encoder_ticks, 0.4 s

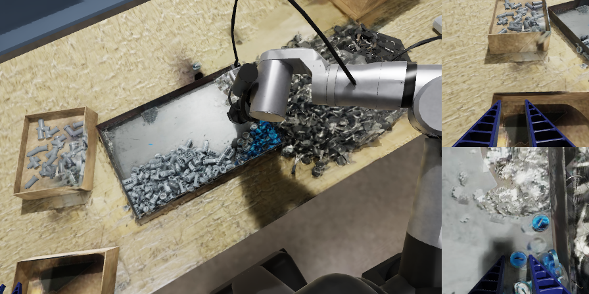R joints 65 -157 -68 -92 -103 56 -35, 471 -224 15, 27 -3 -96, -9 -100 0, 29. L joints 45 67 59 -123 109 50 117, 349 411 141, 77 -31 -56, -39 -92 -1, 30. Camera 235 3 757, 25 -15 -96, -50 -87 1
2784,266,1276,997,872,2683,1649,29,2565,2810,2719,648,3289,2612,3380,30

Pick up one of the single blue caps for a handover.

2785,267,1279,995,873,2680,1650,0,2565,2810,2719,648,3289,2612,3380,30
